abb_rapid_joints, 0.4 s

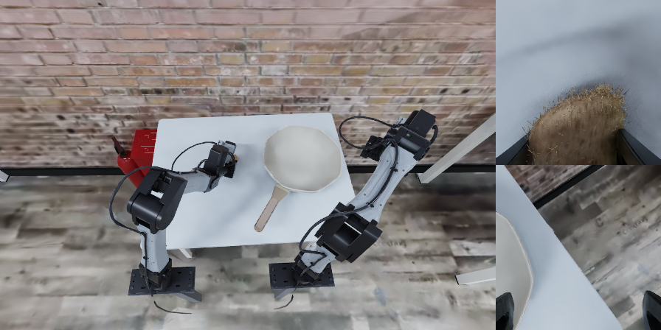R joints -43 92 99 -69 -4 -7, 289 -477 261, 40 -28 -87, -57 -82 0, 87. L joints -29 113 57 15 -5 -5, 436 9 30, 70 -27 -66, -37 -93 0, 49. Camera -127 -39 950, 51 -3 -86, -4 -100 1
T_ROB_R: MoveAbsJ [-42.5,91.9,99.3,-68.6,-3.8,-6.7], vmax, fine, tool0;
T_ROB_R: g_MoveTo 87.0;
T_ROB_L: MoveAbsJ [-28.8,112.7,56.5,14.5,-5.3,-4.8], vmax, fine, tool0;
T_ROB_L: g_MoveTo 49.2;

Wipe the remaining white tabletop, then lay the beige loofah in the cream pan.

T_ROB_R: g_MoveTo 88.1;
T_ROB_L: MoveAbsJ [-45.4,95.7,30.1,16.8,-17.2,-18.4], vmax, fine, tool0;
T_ROB_L: g_MoveTo 34.8;
